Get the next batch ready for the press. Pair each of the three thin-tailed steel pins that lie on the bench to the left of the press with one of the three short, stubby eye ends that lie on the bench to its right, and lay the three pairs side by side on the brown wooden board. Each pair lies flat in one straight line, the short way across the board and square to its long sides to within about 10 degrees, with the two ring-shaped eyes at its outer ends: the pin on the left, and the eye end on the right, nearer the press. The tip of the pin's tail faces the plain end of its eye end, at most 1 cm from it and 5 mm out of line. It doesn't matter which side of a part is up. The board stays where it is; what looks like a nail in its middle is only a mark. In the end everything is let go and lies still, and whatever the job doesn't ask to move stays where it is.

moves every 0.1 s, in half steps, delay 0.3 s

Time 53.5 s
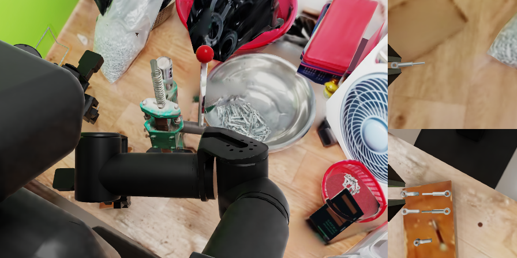C565 R453730301501600500501500600017e515637280 L425732360505599512592500462009e374658301

hold
hold
hold
hold
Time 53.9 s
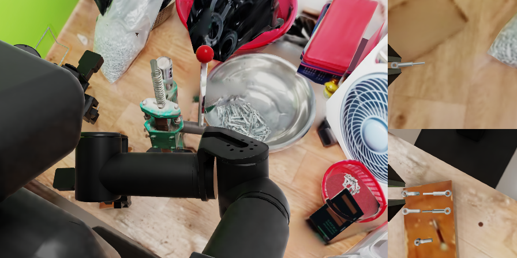C565 R453730302501600500501500600017e515637281 L424733360504599512592501461009e372658302

R493496530504492500511
R486494553508486497511
R490492563511486495508
R489502521503492498500
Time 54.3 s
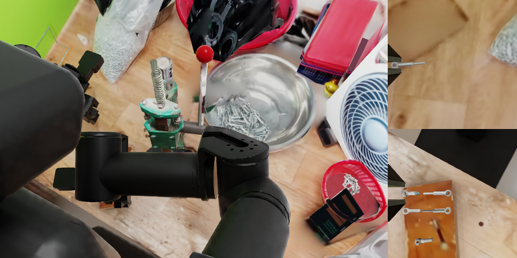C565 R452730303500600500499500600020e514637281 L424733360504599512592501461009e372658302

R488506515502494499500
R489506523504494500500
R489508521504494500500
R492506517
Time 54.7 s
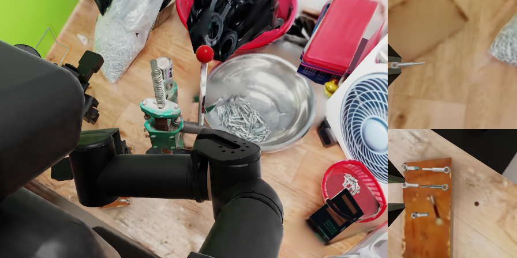C565 R451729313503600506490494599028e512639279 L424733360505599512592501461009e372658302

R491508512500496500500
R493506511502496499500
R494506509
R492504510501498502500
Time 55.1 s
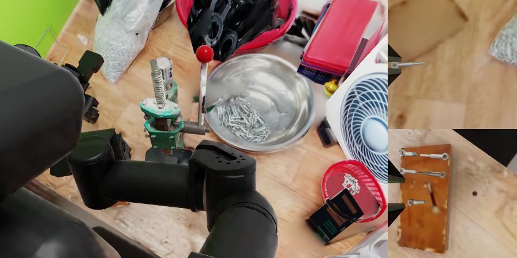C565 R450730318504600509486492599028e510643276 L424733360505599512592501461009e372658302

R493504511503496501500
R495502510
R496504500
R496502498
